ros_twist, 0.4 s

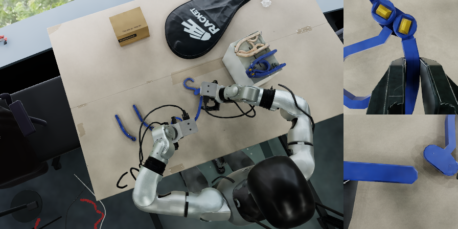R 345 -9 34, 29 55 -78, 88 -48 -2, 76. L 242 120 66, -3 -42 -91, -100 5 0, 10. Camera 172 190 942, 17 -7 -98, -36 -93 0

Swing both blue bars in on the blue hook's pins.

right_twist: {linear: {x: 0.012, y: 0.011, z: 0.001}, angular: {x: 0.08, y: -0.03, z: 0.02}}
right_gripper: {position: 0.076}
left_twist: {linear: {x: 0.015, y: -0.004, z: 0.000}, angular: {x: -0.02, y: 0.00, z: -0.56}}
left_gripper: {position: 0.000}
